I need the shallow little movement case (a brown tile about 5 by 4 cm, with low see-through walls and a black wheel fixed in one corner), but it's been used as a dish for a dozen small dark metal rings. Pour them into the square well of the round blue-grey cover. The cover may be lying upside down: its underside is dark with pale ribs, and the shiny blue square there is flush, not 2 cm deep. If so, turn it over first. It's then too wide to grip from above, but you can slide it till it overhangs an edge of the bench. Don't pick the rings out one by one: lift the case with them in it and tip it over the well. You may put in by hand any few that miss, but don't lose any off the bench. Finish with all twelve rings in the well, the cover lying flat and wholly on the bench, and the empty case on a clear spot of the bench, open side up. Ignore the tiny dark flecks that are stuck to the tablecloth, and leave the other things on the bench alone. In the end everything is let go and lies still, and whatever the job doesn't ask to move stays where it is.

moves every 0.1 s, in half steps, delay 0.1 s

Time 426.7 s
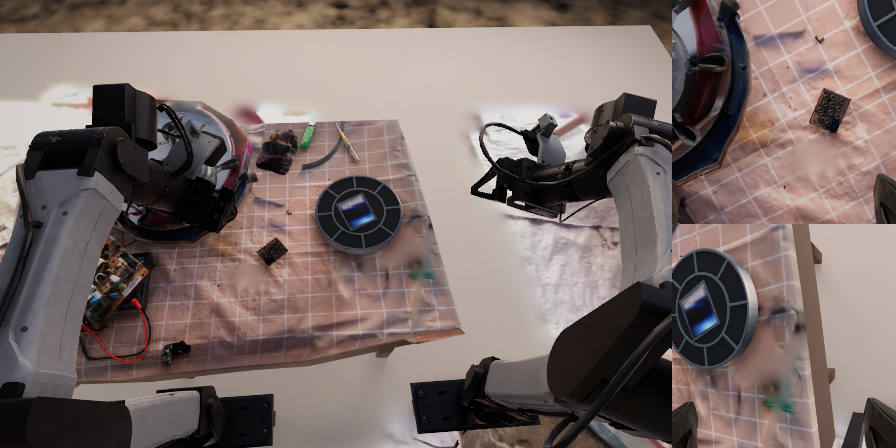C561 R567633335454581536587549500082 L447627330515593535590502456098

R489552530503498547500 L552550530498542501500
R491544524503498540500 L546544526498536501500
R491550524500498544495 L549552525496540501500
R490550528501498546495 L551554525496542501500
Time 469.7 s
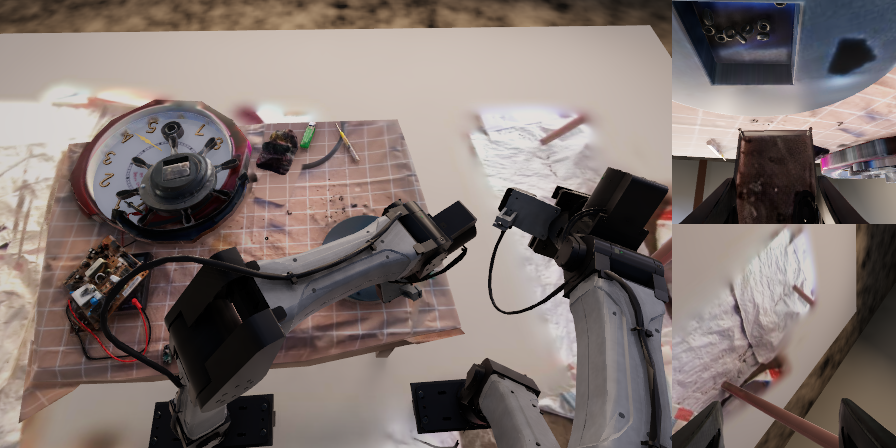C561 R593634327530568567526427563058 L512651324469577555411497454040

L478482462448484466490
L478482460448482464490
L479484458449482462490
L481484459451480461490
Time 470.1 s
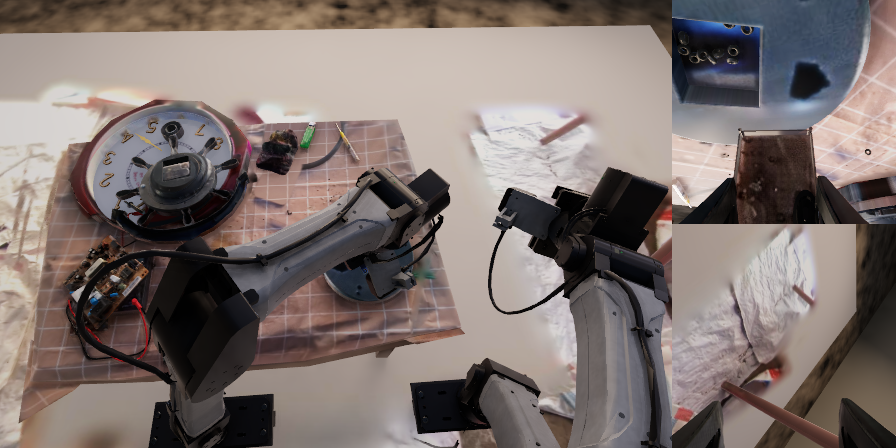C561 R593634327530568567526427563058 L505651320476592529416496445040

L485484460454480459490
L488486457454480457490
L486490454455480455490
L486498450457478456490
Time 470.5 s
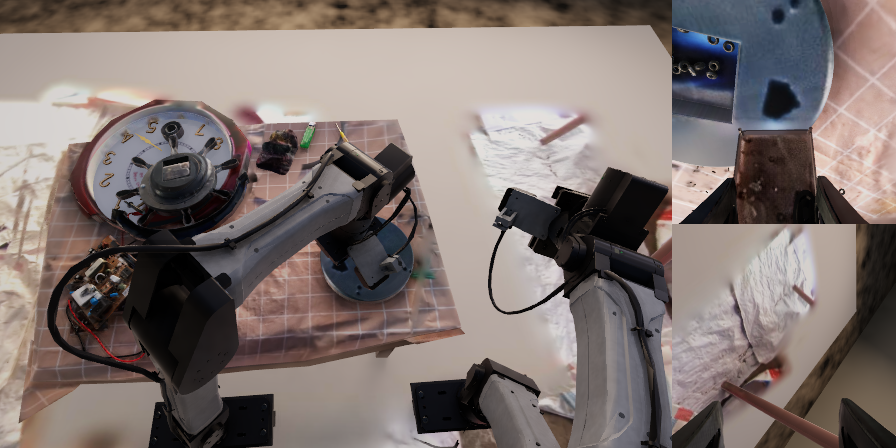C561 R593634327530568567526427563058 L501651318489599509423497436040

L486500450457478456490
L491500453460476453490
L496498457463476449490
L497498460466474446490
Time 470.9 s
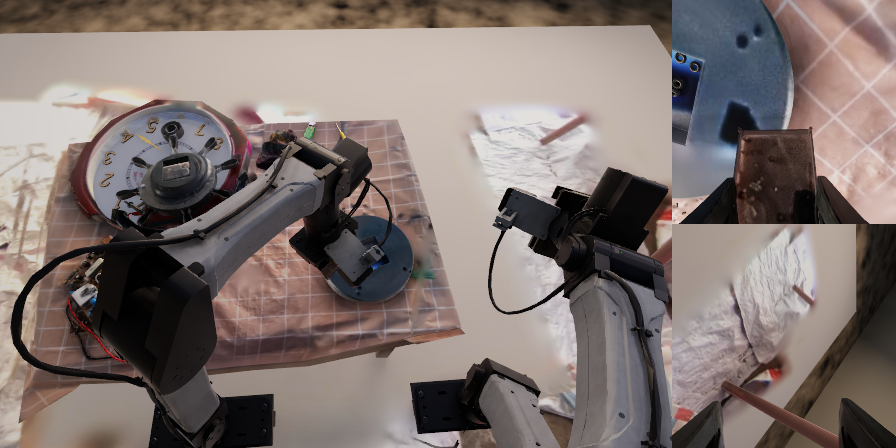C561 R593634327530568567526427563058 L495654313504599488432494427040

L501496463468474445490
L504496466473474444490
L508496467475474443490
L509498469478474441490
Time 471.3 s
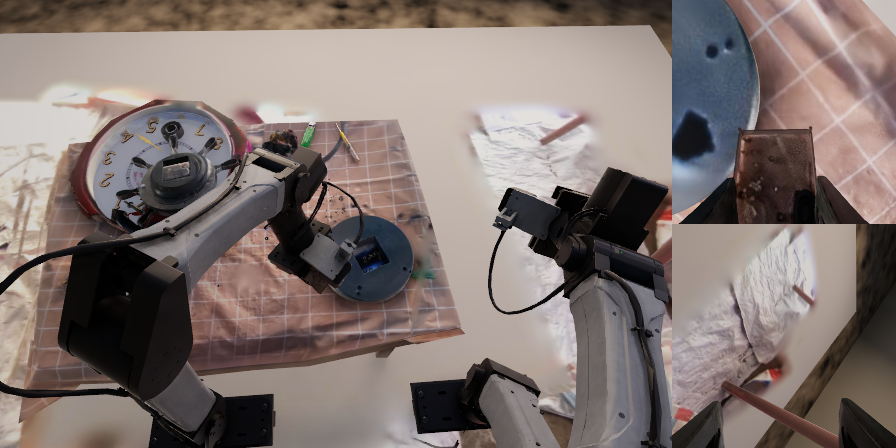C561 R593634327530568567526427563058 L489658307524594475444493418040

L510498472480472440490
L511498476483470439490
L513498479485470437490
L515498484490470436490
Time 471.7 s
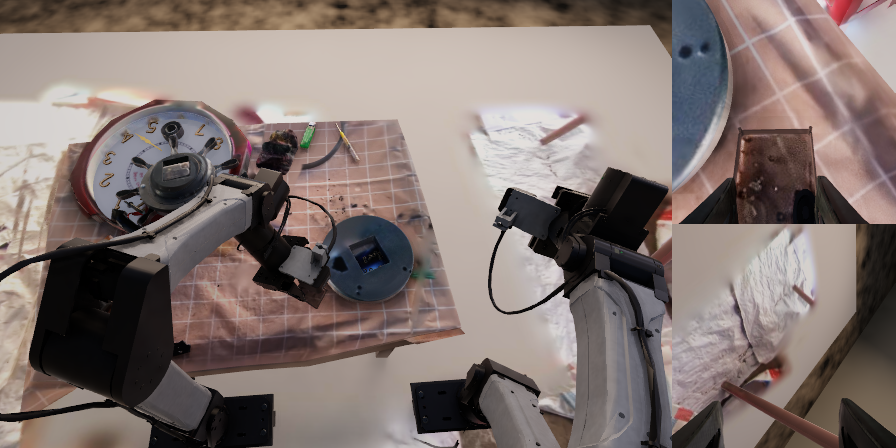C561 R593634327530568567526427563058 L486662302544585470455492411040

L517498486493468438490
L517498491495468438490
L516496494498466437490
L516498501503468440490
